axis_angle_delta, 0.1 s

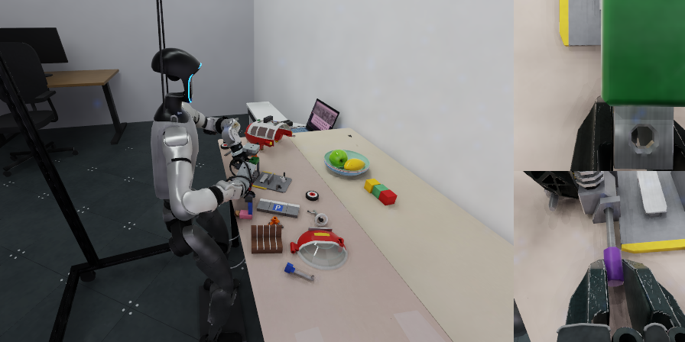R 221 -50 21, 43 77 -48, 81 -56 -18, 12. L 249 52 19, 40 -27 -88, -58 -81 -1, 15. Camera 69 -845 587, 20 83 -53, 97 -23 0

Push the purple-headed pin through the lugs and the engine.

right position: 0.0 0.0 -0.1; rotation: -0.72 0.65 -0.22 0.6; gripper: 0.0
left position: -0.2 -0.1 0.0; rotation: -0.60 0.54 -0.59 1.2; gripper: 0.0
